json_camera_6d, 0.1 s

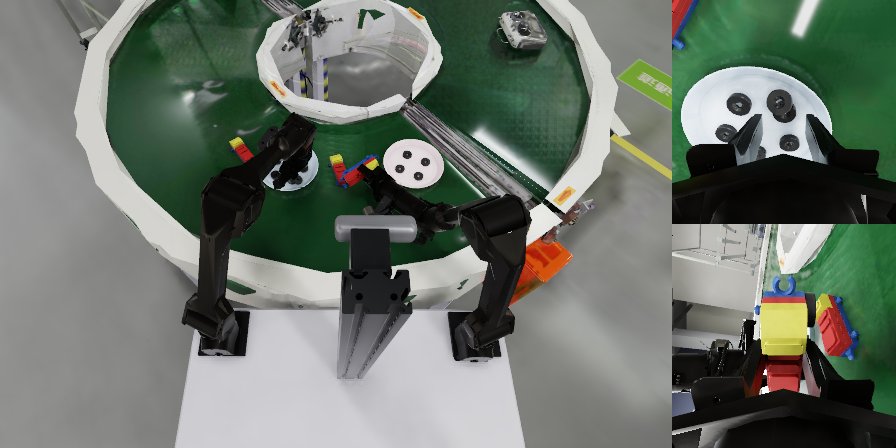R 70 -138 1011, -65 -56 51, 29 43 85, 31. L -120 -142 1080, -19 34 92, -45 80 -39, 41. Camera 936, 1 -47 -88
{"right": {"position": [0.070, -0.138, 1.011], "rotation": [0.700, -0.704, 0.118, 0.290, 0.432, 0.854], "gripper": 0.031}, "left": {"position": [-0.120, -0.142, 1.080], "rotation": [0.872, 0.490, 0.002, -0.451, 0.805, -0.386], "gripper": 0.041}}

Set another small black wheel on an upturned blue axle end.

{"right": {"position": [0.070, -0.138, 1.011], "rotation": [0.700, -0.705, 0.117, 0.291, 0.431, 0.854], "gripper": 0.015}, "left": {"position": [-0.129, -0.147, 1.086], "rotation": [0.859, 0.510, 0.049, -0.452, 0.798, -0.398], "gripper": 0.042}}
